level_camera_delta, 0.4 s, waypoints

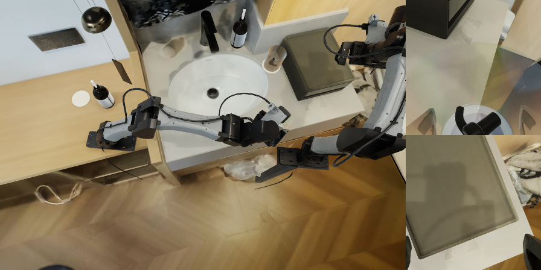R 501 659 471, 4 88 47, 100 0 -9, 98. L 281 791 286, 77 49 41, 56 -20 -80, 68. Camera 980, 1 95 30, 100 -2 0

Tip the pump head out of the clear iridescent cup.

R500500500 L501478504500496494459
